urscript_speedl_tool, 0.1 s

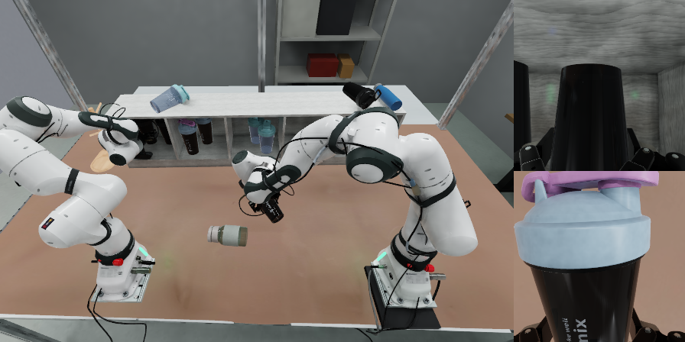R 52 926 697, 36 93 5, 83 -35 44, 77. L -632 824 1170, 0 24 97, -100 0 0, 77. Camera 967, -1 70 71, 100 1 0

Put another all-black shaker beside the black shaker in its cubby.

speedl(in_tool([0.003, -0.006, 0.006, 0.00, 0.00, 0.00]), a=5) # right
rq_move(151) # right
speedl(in_tool([0.018, 0.000, 0.003, 0.00, 0.00, 0.00]), a=5) # left
rq_move(148) # left
